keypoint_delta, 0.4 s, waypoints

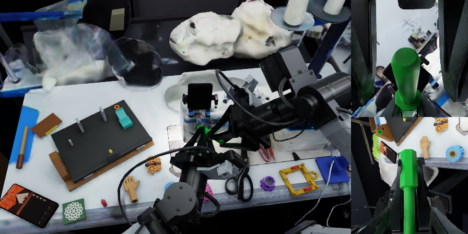R 92 515 314, -73 68 3, 68 73 -6, 38. L 63 545 341, 24 -15 96, 67 74 -6, 17. Camera 820, 0 81 58, 100 0 0

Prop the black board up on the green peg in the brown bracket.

R500500500526528498474472502 L500500500489488501511512499
